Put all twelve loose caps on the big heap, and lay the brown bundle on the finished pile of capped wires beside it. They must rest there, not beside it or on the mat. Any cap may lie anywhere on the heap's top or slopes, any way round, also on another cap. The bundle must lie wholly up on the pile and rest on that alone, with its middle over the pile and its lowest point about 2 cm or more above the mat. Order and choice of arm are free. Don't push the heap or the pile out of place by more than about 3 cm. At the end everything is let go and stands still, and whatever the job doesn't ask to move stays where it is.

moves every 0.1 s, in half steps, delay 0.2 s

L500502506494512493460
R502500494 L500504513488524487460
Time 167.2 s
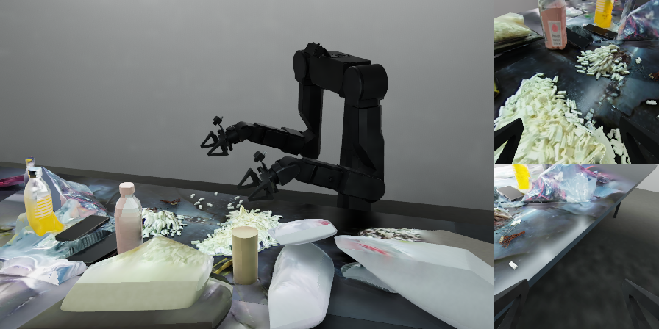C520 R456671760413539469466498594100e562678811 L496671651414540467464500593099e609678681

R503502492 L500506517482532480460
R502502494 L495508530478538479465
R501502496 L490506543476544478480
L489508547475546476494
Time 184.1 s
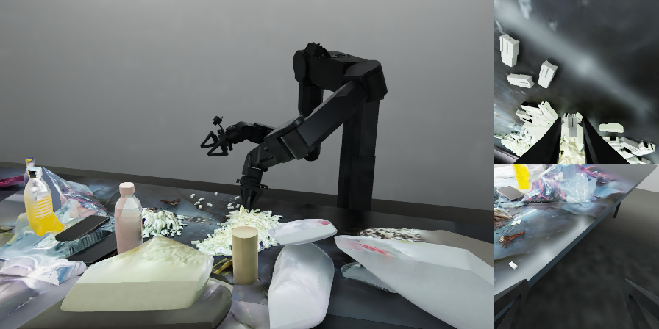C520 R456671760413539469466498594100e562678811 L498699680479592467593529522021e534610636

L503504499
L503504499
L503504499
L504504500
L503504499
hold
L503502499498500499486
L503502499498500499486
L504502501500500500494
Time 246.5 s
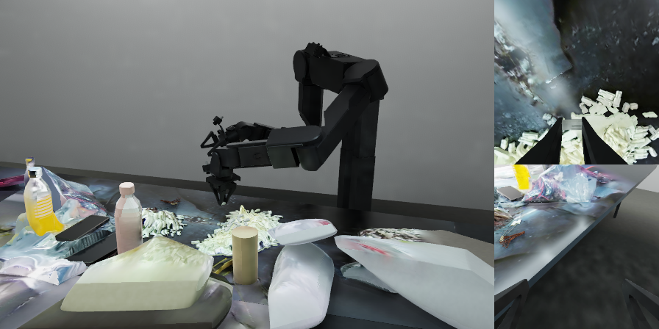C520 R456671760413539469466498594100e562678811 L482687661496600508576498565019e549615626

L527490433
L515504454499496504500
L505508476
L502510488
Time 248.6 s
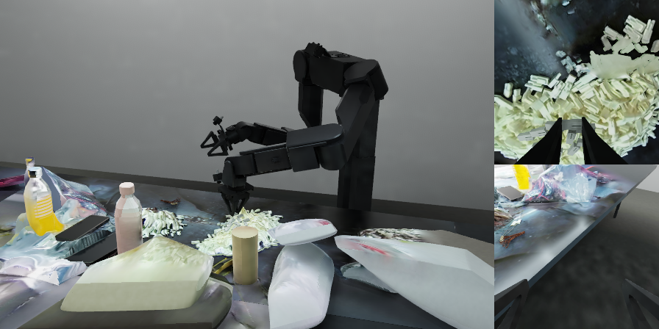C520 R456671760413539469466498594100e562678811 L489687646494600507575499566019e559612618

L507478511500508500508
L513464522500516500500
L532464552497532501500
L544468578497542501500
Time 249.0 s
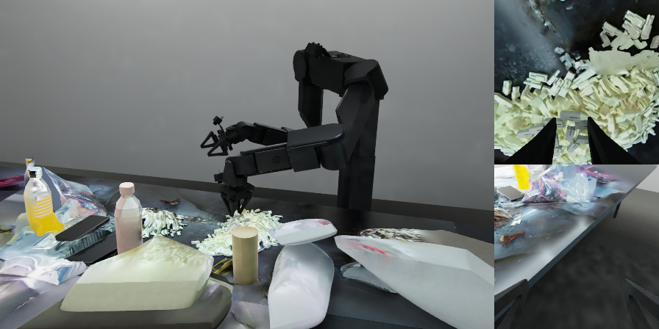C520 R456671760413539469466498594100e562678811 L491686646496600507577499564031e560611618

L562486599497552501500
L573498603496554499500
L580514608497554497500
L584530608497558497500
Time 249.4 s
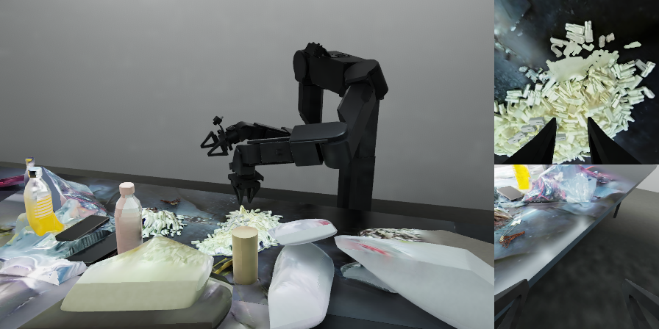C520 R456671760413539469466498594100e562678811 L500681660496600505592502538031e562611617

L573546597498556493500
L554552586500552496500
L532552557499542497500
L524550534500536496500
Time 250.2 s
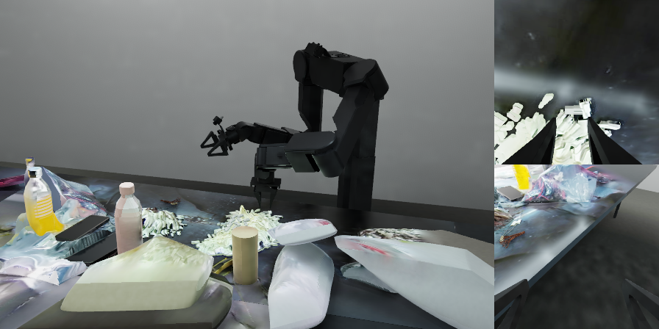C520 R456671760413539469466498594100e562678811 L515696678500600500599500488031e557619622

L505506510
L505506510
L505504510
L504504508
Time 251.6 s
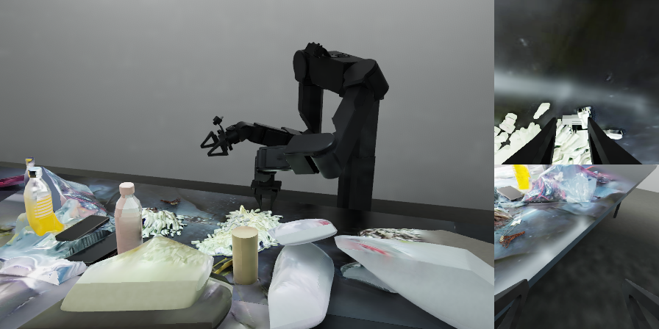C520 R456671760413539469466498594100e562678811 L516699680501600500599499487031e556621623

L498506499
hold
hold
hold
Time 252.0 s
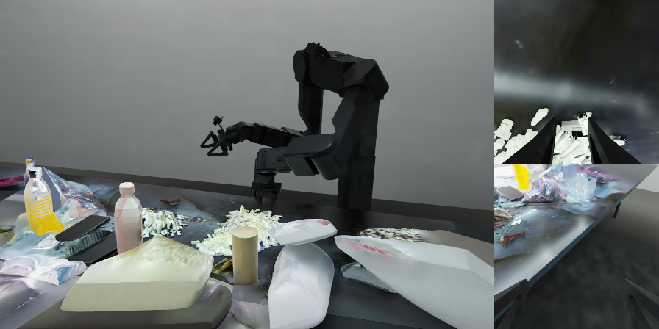C520 R456671760413539469466498594100e562678811 L516700679501600500599499487031e556622624

hold
L500502500502500501485
L500502500502500501485
L501502498500500500493
hold
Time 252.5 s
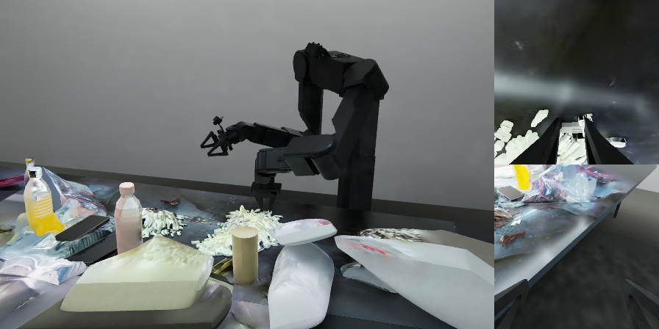C520 R456671760413539469466498594100e562678811 L516701680501600500599500487019e556622624

L499498497
L499494497
L497472497500494500500
L495452496499488502500
L473426475500482504500
L456406456500476504500
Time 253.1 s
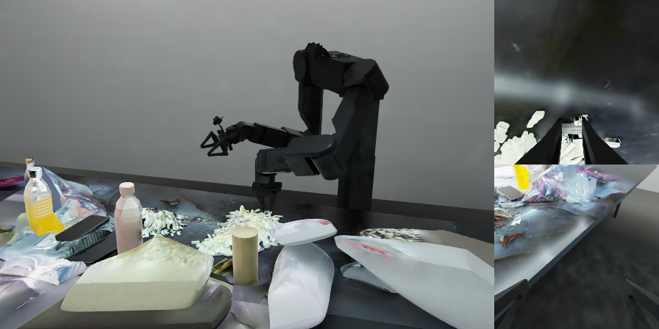C520 R456671760413539469466498594100e562678811 L517699680503600500599497490019e556621623

L417416418497470508500
L401436400500468506500
L400468389497462503500
L409484394497462503500
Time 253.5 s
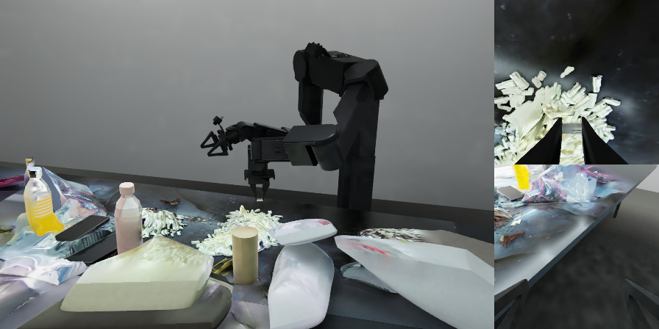C520 R456671760413539469466498594100e562678811 L505684669502600501600498509019e556612620

L434502425499468502500
L449510454499474502500
L472512479499488502500
L486510493
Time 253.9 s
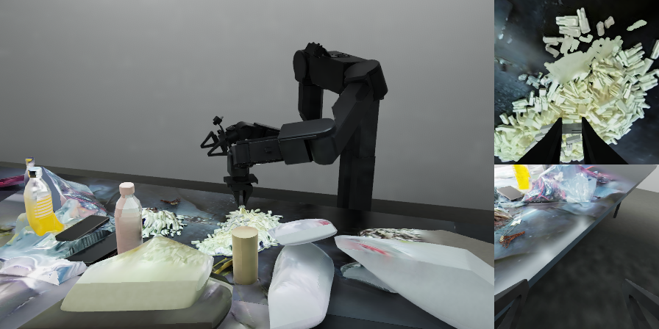C520 R456671760413539469466498594100e562678811 L493685653502600500595498530019e553608621

L492502497
L496500500
L497498503
L497498503
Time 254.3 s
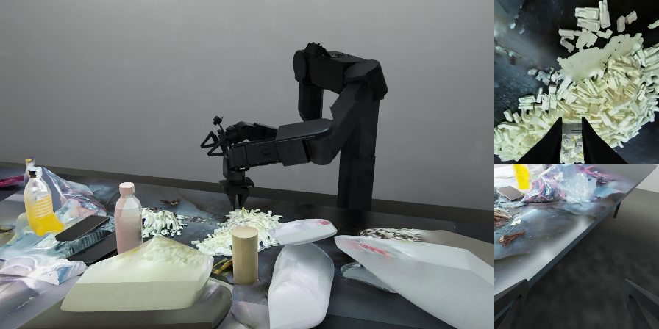C520 R456671760413539469466498594100e562678811 L491686652501600500595499532019e552609621

L497498503
L497498503
hold
hold
hold
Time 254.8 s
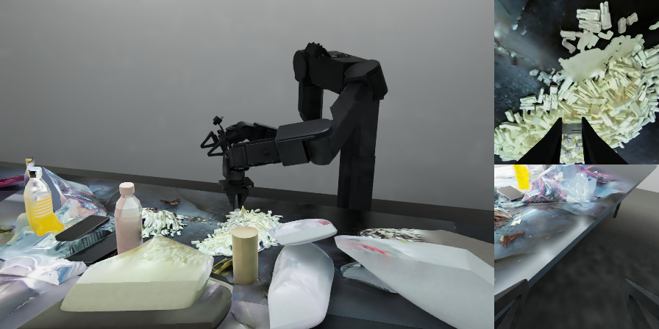C520 R456671760413539469466498594100e562678811 L490686652501600500595499532019e552609622

hold
L500496500500500500540
L500494500500500500540
L490476509504492506540
L479460516509484512520
L451462542515474518508
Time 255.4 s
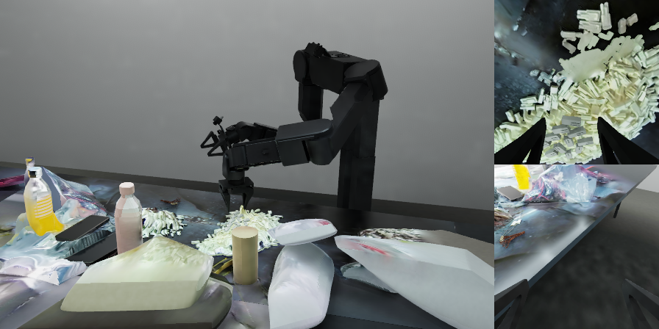C520 R456671760413539469466498594100e562678811 L490686652500600501594500534058e552609622

L428476557516464521500
L410494582521458525500
L405510603526458527500
L404520599526456527500
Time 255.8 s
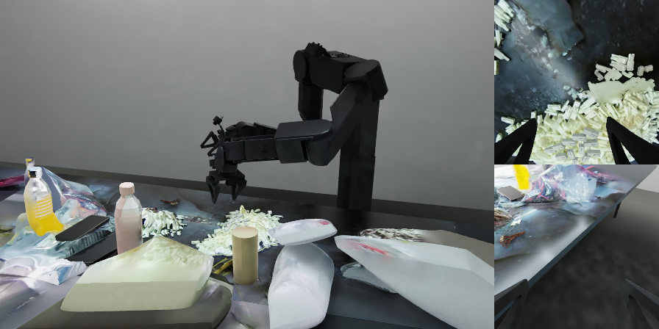C520 R456671760413539469466498594100e562678811 L474680662482598509579510561071e550613625

L399522591525450526500
L397526588525450526500e459582583
L397532588525452526500e456584597
L413536581528452523500
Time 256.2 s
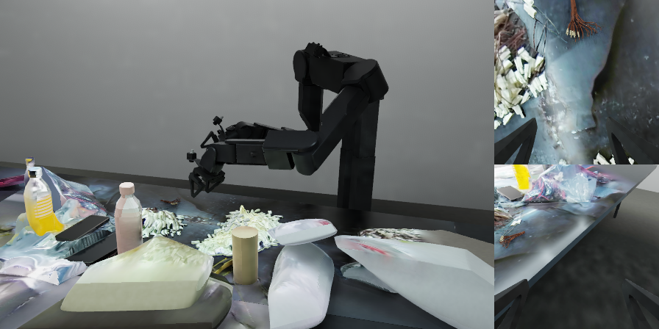C520 R456671760413539469466498594100e562678811 L452683680456589513550512586071e541626638

L424534562520454520500
L445530539517462517500
L459532530515468512500
L479532511507482505500
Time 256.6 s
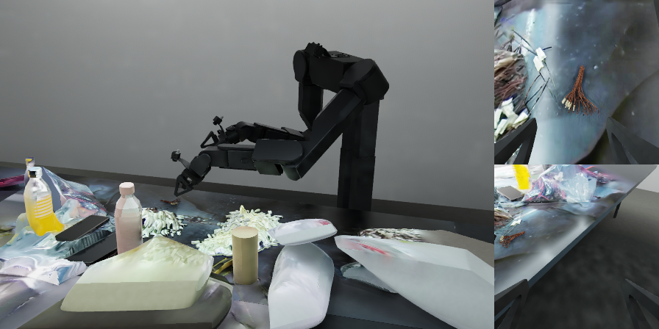C520 R456671760413539469466498594100e562678811 L435688696436576511519502598071e535638655

L491528501501494498500
L497514490
L500506489
L500500496
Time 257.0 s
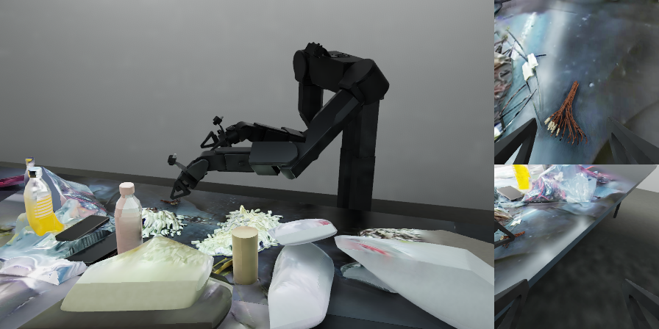C520 R456671760413539469466498594100e562678811 L432693698434575508510499599071e532641662

hold
hold
hold
L500500496
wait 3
L497506497
L494512498500502500500
L495522496500504500500
L496526500
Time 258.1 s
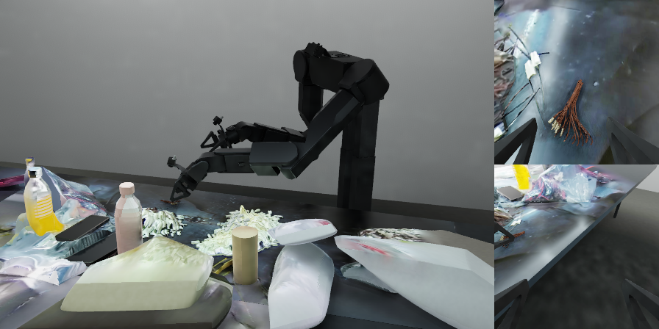C520 R456671760413539469466498594100e562678811 L432694697434575508511500599071e532641662

L497524501
L499522504
L500516506
L500512506
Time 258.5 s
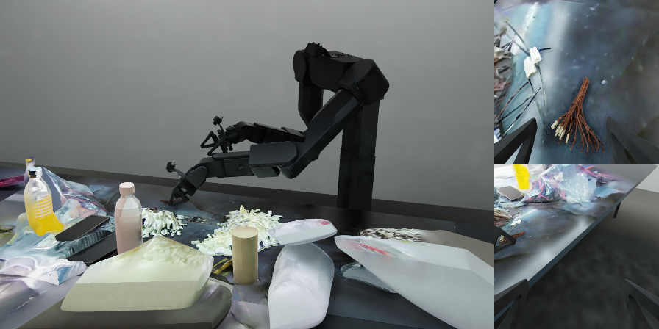C520 R456671760413539469466498594100e562678811 L431698696434574508512500599071e532641663

L502506507
L502504507
L501502509
L501502509
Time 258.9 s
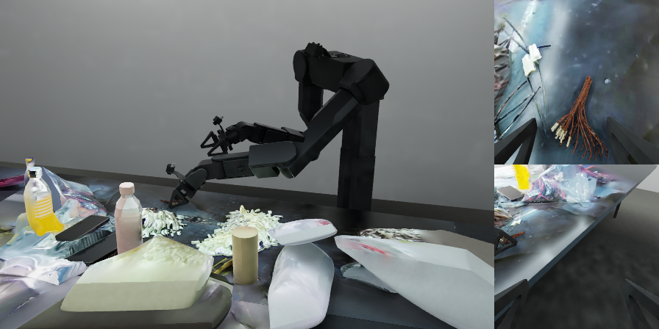C520 R456671760413539469466498594100e562678811 L431700695434574508512500599071e531641664

L501502509
L501502509
L502500507
hold
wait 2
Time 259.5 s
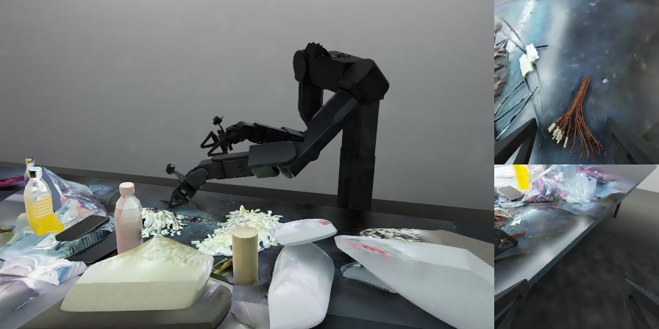C520 R456671760413539469466498594100e562678811 L431700696434575508512500599071e531641664

L501500503501502498472
L501500503501502498472
L498498499500500500485
hold
hold
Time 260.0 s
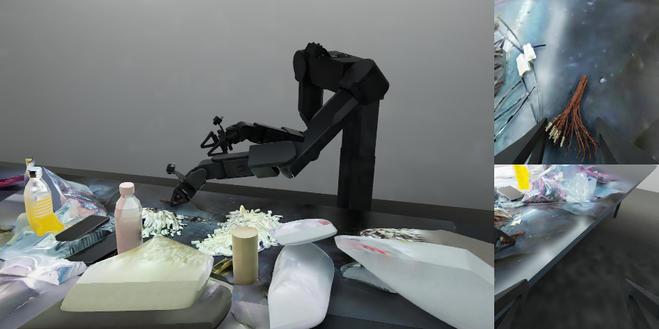C520 R456671760413539469466498594100e562678811 L431700697434575509513500599049e531641664

hold
L498486499500500500506
L499474497
L496450492501498503500
L491428484
L482420457500492504500
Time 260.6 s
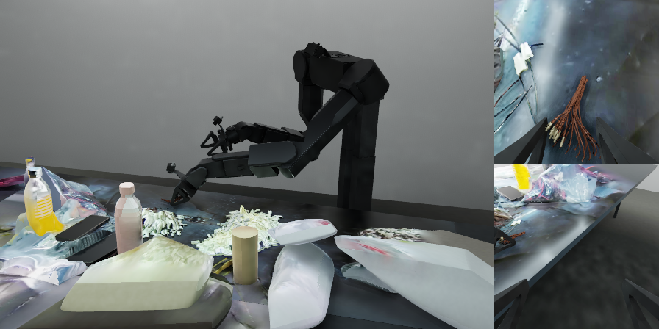C520 R456671760413539469466498594100e562678811 L432699698435576509513499599049e531641664

L472418437500486506500
L465432404500482506500
L465450381500478504500
L467474371497474501500
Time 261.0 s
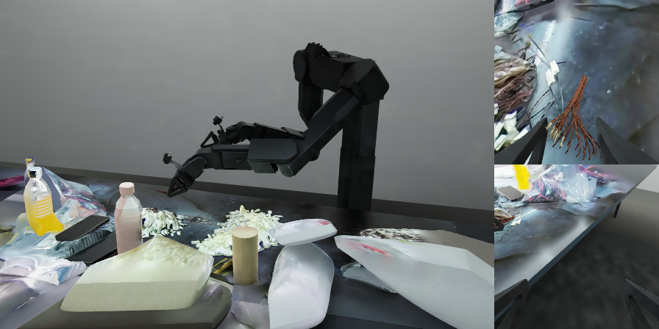C520 R456671760413539469466498594100e562678811 L428685688434575505506499600049e531636658

L472492379498472499500
L479504401501474498500
L482508417501476498500
L484510445500482500500e484492520
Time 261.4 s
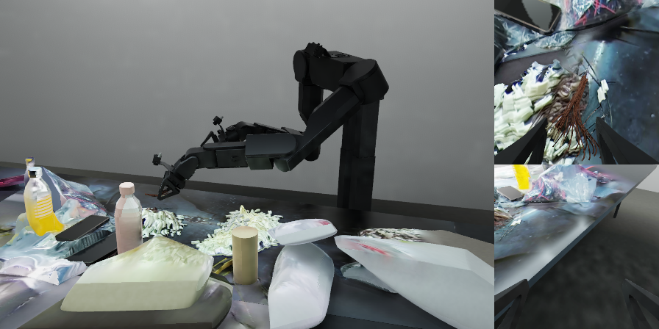C520 R456671760413539469466498594100e562678811 L423683666434575493489500599049e529631656

L487512465500484500500e485496524
L494516483502490501500
L499514491
L498502489
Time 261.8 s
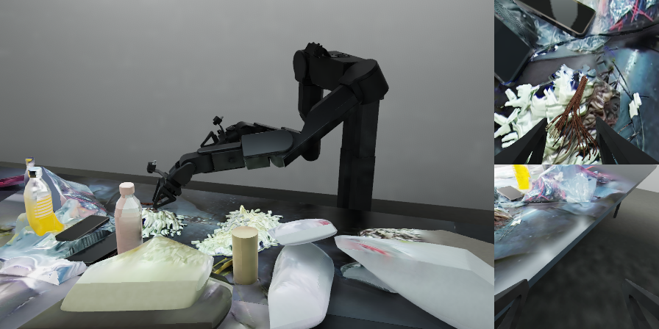C520 R456671760413539469466498594100e562678811 L421686660435575487480500598049e527630658

L498498493
L497494497
L496492499
L496492499
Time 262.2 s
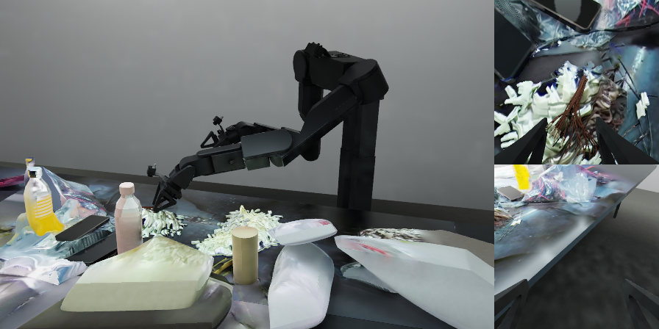C520 R456671760413539469466498594100e562678811 L421687658436575486479500598049e526630659

L496492499
L496492499
L496494499
L496494499
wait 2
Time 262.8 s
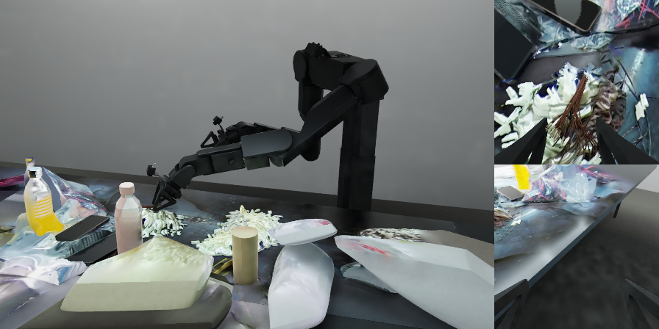C520 R456671760413539469466498594100e562678811 L421686658435575486478500598049e526629659

hold
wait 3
L500500500500500500523
L500498500500500500523
L502488501500500500514
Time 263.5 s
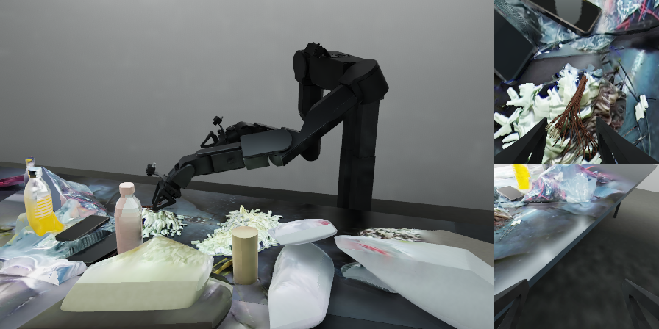C520 R456671760413539469466498594100e562678811 L421686658435575486478500598053e526629659

L504478501
L513456505
L525442501
L545436506
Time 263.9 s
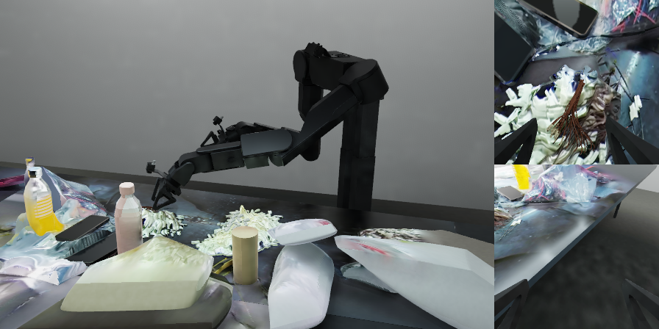C520 R456671760413539469466498594100e562678811 L421683659436575486478499598070e527629658

L561440518
L563450525499508504500
L557458525499508504500
L542476520
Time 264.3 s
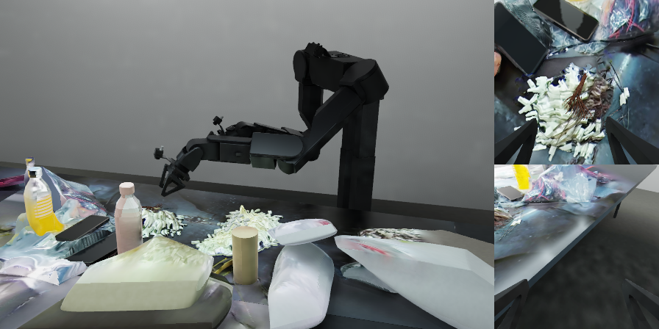C520 R456671760413539469466498594100e562678811 L430671659436576486476498597070e534632649

L531490514
L521504508
L515510501
L512514496
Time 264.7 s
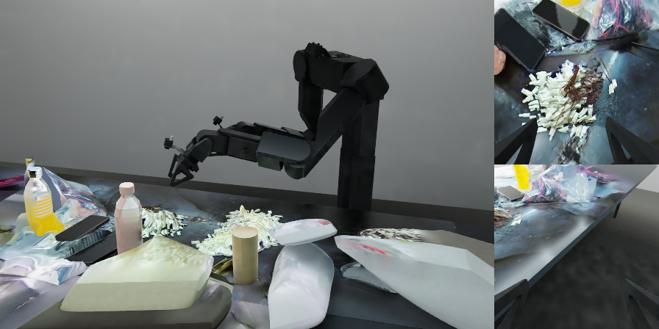C520 R456671760413539469466498594100e562678811 L436664662434574488479497598070e539633644

L512514496
L512512496
L509510499
L502504501
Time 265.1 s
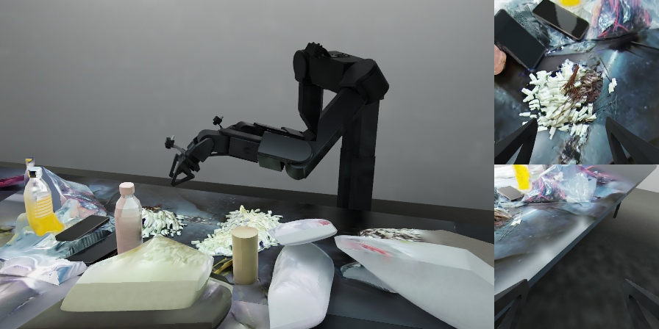C520 R456671760413539469466498594100e562678811 L437665662435575487479498598070e540634644

hold
hold
hold
hold
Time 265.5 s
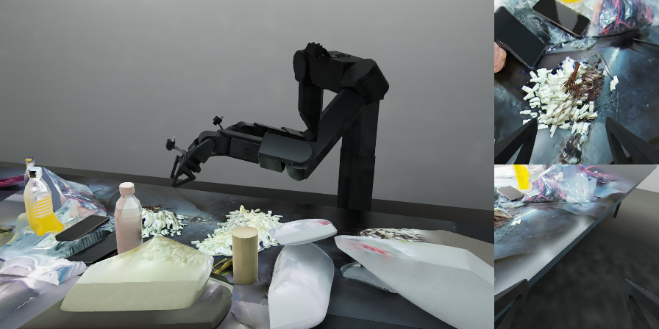C520 R456671760413539469466498594100e562678811 L437666662435575487479499598070e541634643

hold
hold
hold
hold
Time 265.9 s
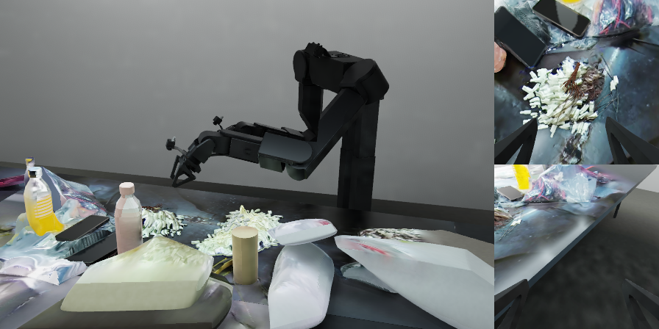C520 R456671760413539469466498594100e562678811 L437666662435575487479499598070e541634643

hold
hold
hold
hold
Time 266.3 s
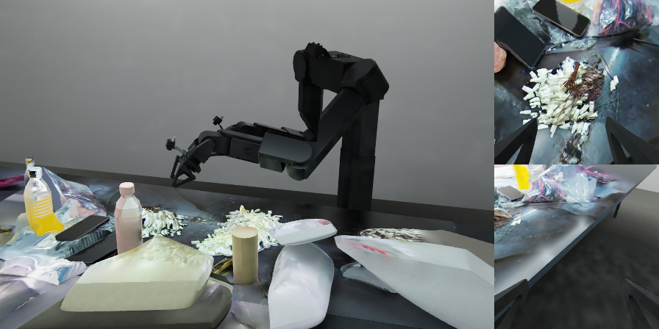C520 R456671760413539469466498594100e562678811 L437666662435575487479499598070e541634643

hold
hold
hold
hold
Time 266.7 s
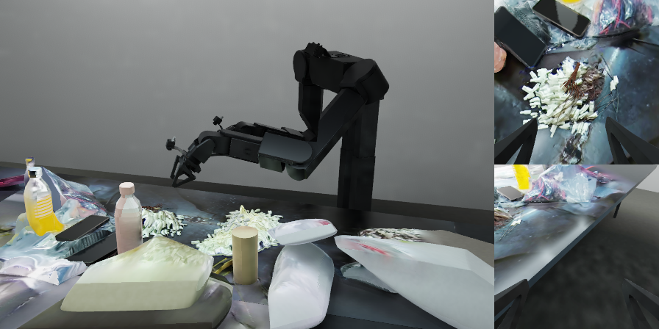C520 R456671760413539469466498594100e562678811 L437666662435575487479499598070e541634643

done
